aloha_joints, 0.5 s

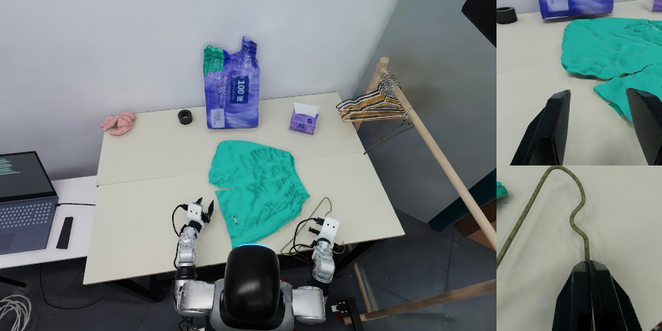R joints -3 -9 -24 -38 23 73 -15, 292 -263 35, 75 -28 -60, -35 -94 -1, 3. L joints -4 17 9 -7 -13 17 -21, 361 195 62, 96 -23 -18, -23 -97 4, 42. Camera -93 5 1058, 53 3 -85, 6 -100 0
[-0.078, 0.304, 0.157, -0.125, -0.231, 0.293, -0.363, 0.52, -0.049, -0.159, -0.418, -0.656, 0.396, 1.277, -0.260, 0.04]

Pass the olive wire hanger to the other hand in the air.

[-0.303, 0.315, 0.215, -0.246, -0.520, 0.861, -0.370, 0.49, -0.105, -0.413, -0.383, -0.648, 0.527, 1.254, 0.028, 0.00]
